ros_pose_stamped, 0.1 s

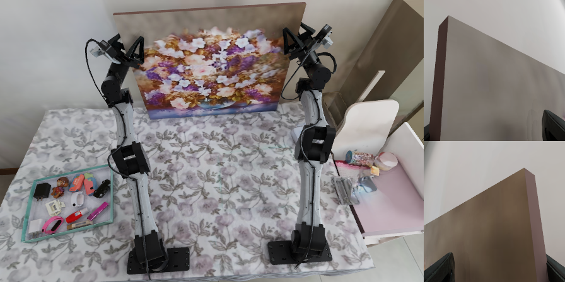R 621 -253 425, 47 55 69, 75 -66 1, 65. L 619 274 425, 48 -54 69, -71 -71 -6, 70. Camera -112 47 861, 56 -2 -83, -6 -100 -2
right_pose: {position: {x: 0.6211, y: -0.2525, z: 0.4252}, orientation: {x: -0.357, y: -0.170, z: -0.837, w: 0.378}}
right_gripper: {position: 0.0654}
left_pose: {position: {x: 0.6186, y: 0.2741, z: 0.4253}, orientation: {x: 0.353, y: -0.175, z: 0.854, w: 0.341}}
left_gripper: {position: 0.0701}

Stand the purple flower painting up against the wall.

right_pose: {position: {x: 0.6422, y: -0.2510, z: 0.3799}, orientation: {x: -0.407, y: -0.161, z: -0.805, w: 0.401}}
right_gripper: {position: 0.0647}
left_pose: {position: {x: 0.6393, y: 0.2797, z: 0.3954}, orientation: {x: 0.400, y: -0.159, z: 0.832, w: 0.349}}
left_gripper: {position: 0.0702}
